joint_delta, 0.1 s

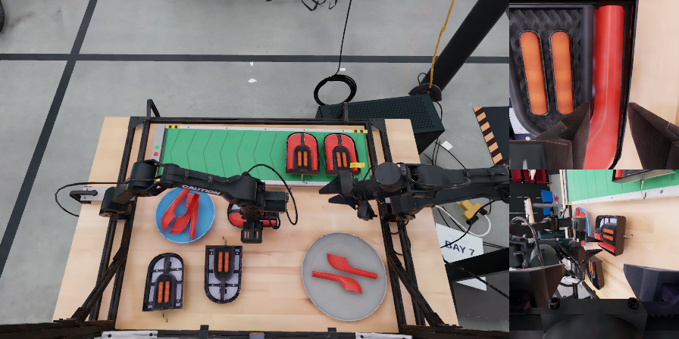R joints 2 36 31 -26 2 -88, -4 -201 203, 0 87 -50, -1 -50 -87, 79. L joints -3 128 106 -61 3 -2, -43 6 65, -6 -11 -99, -100 3 6, 27. Camera -299 3 1034, 41 1 -91, 1 -100 0

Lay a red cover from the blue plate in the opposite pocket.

R500500500500500500501 L500494523471500500503
